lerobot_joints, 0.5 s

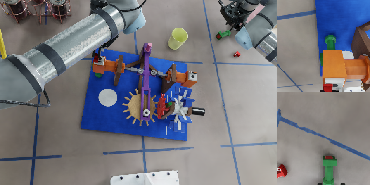R joints 60 -49 60 -79 114 -76, 750 -458 100, 11 -23 -97, 92 40 1, 34. L joints -50 -158 -50 -42 -141 -1, 536 176 170, -69 11 -72, -17 -99 1, 14. Camera 152 199 850, 32 -22 -92, -8 -98 20
{"right_j1.pos": 60.5, "right_j2.pos": -48.8, "right_j3.pos": 60.2, "right_j4.pos": -78.8, "right_j5.pos": 113.6, "right_j6.pos": -76.5, "right_grip.pos": 38, "left_j1.pos": -50.1, "left_j2.pos": -157.5, "left_j3.pos": -49.9, "left_j4.pos": -41.6, "left_j5.pos": -141.4, "left_j6.pos": -1.3, "left_grip.pos": 16}

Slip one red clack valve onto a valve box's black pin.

{"right_j1.pos": 58.5, "right_j2.pos": -46.7, "right_j3.pos": 48.2, "right_j4.pos": -68.0, "right_j5.pos": 112.8, "right_j6.pos": -74.5, "right_grip.pos": 46, "left_j1.pos": -49.6, "left_j2.pos": -159.0, "left_j3.pos": -48.0, "left_j4.pos": -41.8, "left_j5.pos": -141.7, "left_j6.pos": -1.4, "left_grip.pos": 0}
